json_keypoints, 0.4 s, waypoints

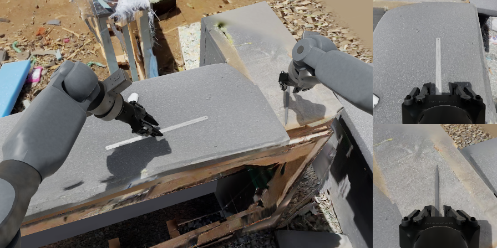R 694 -544 12, 41 -24 -88, -53 -85 -1, 26. L 673 -119 20, 3 -59 -81, -100 -5 0, 38. Camera 90 -4 810, 58 -20 -79, -32 -95 0
{"right": {"points": [644.6, -515.0, 117.5, 705.6, -524.6, 12.1, 681.6, -563.5, 11.7]}, "left": {"points": [669.0, -48.3, 117.3, 643.6, -120.6, 20.4, 701.9, -117.7, 20.6]}}

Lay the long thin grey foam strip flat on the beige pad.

{"right": {"points": [643.5, -515.1, 116.5, 704.9, -524.2, 11.1, 680.0, -564.3, 10.6]}, "left": {"points": [672.0, -47.7, 100.8, 646.9, -119.7, 3.8, 704.6, -116.7, 3.8]}}
